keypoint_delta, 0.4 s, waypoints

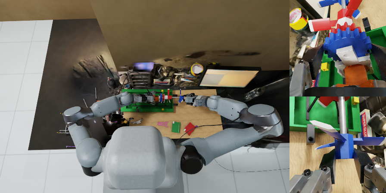R 289 1189 354, -49 79 37, 1 -41 91, 26. L 112 1184 354, 89 43 16, -1 36 -93, 67. Camera 1460, -1 96 29, 100 1 0

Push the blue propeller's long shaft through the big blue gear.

R487499501499495511499506486 L500500500500498504500501496
